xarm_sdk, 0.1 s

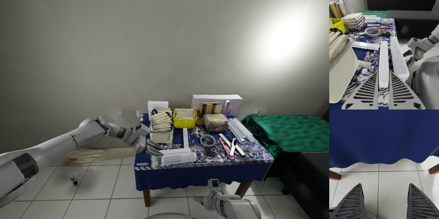R 417 -217 -217, 49 2 -87, 0 -100 -3, 119. L 543 40 37, 7 -76 -65, -99 -10 1, 27. Base. Camera 41 26 633, 85 -1 -53, -2 -100 0
right.set_servo_cartesian([416.6, -216.7, -217.4, -178.1, -29.1, -1.0])
right.set_gripper_position(843)
left.set_servo_cartesian([543.1, 39.7, 37.2, 179.5, -49.6, -83.8])
left.set_gripper_position(192)
base.move(0.0, 0.0, 0.0)

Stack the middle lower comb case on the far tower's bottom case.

right.set_servo_cartesian([416.5, -216.8, -217.4, -178.1, -29.0, -0.9])
left.set_servo_cartesian([545.6, 41.7, 36.3, 179.8, -49.6, -83.9])
left.set_gripper_position(142)
base.move(-0.1, -0.2, 0.0)
